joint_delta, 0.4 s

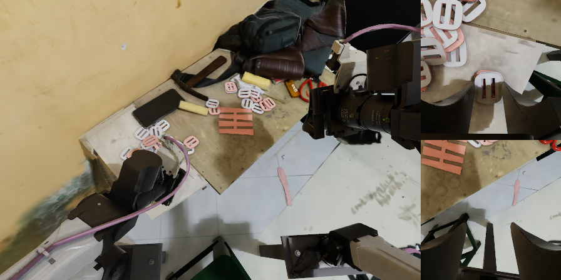R joints 11 64 64 -51 1 0, 268 -219 200, 62 10 -78, 18 -98 1, 61. L joints -33 52 17 -12 2 1, 195 138 29, 56 -40 -72, -57 -82 1, 38. Camera 25 56 619, 44 -5 -89, -5 -100 3

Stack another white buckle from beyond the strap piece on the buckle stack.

R500500500500500500499 L499496499496500500513
